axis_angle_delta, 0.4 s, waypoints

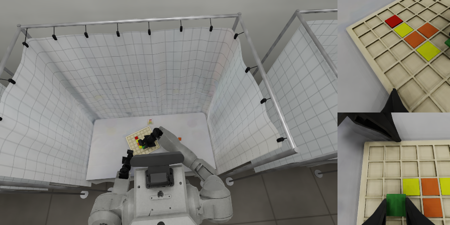R 403 140 40, -27 60 -75, 92 39 -2, 23. L 358 239 19, 78 -13 -62, -24 -96 -11, 0. Camera 37 -30 1355, 44 -3 -90, -7 -100 0

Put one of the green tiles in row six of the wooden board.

right position: -0.1 0.8 -0.8; rotation: -0.29 -0.52 0.80 1.9; gripper: 1.6
left position: 0.0 0.0 0.0; rotation: -0.37 -0.90 -0.24 0.1
